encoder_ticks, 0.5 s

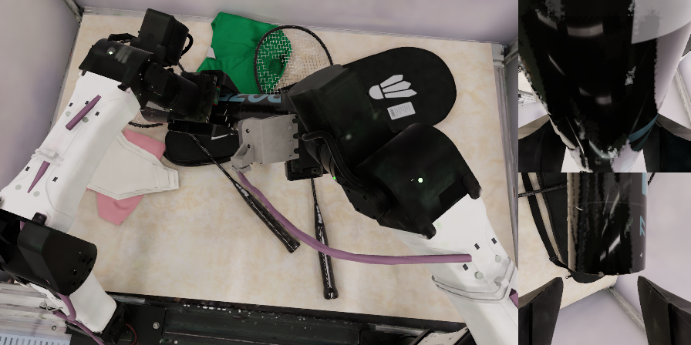R joints 43 106 123 -71 14 -65, 370 -66 295, 55 20 -81, 79 17 59, 70. L joints -14 115 109 -66 25 -100, 416 98 187, 16 -48 -87, 97 -8 22, 62. Camera 154 23 771, 25 2 -97, 10 -99 0
2542,3256,3442,1235,2213,1309,70,1888,3354,3292,1292,2328,911,62

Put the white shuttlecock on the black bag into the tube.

2541,3250,3440,1245,2215,1308,70,1888,3354,3292,1292,2333,911,21
